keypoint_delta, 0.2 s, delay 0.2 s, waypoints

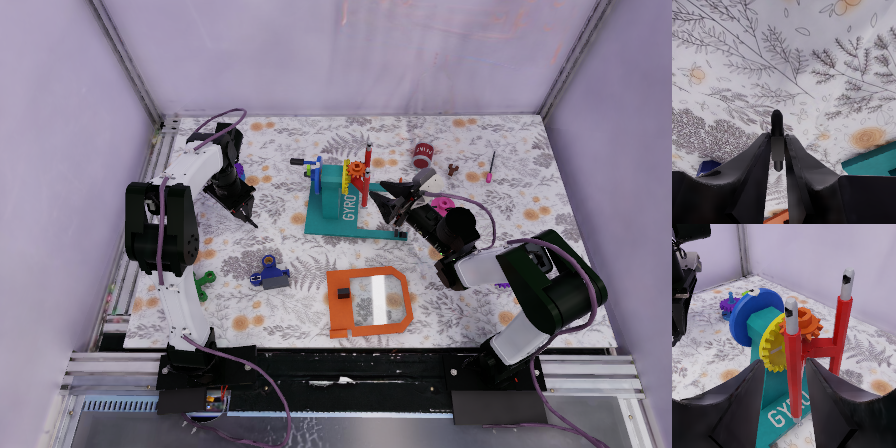R 85 756 538, -69 -19 69, 71 -3 70, 33. L -242 898 564, -7 99 10, 66 -3 75, 9. Camera 965, -1 86 51, 100 1 0

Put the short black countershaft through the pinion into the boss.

R482456473488483479513460499 L517462508537489527552498541
